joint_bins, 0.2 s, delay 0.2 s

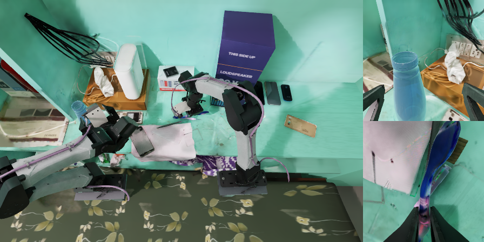R joints 31 118 85 -56 -7 -85, 319 -93 53, -5 12 -99, 90 44 0, 12. L joints -48 57 30 -38 -84 -65, 232 302 227, 77 63 -10, 63 -78 1, 89. Camera -156 -25 875, 47 -3 -88, -3 -100 1

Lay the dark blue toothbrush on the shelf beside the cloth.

128 128 128 128 128 128 0 128 128 128 128 128 128 254
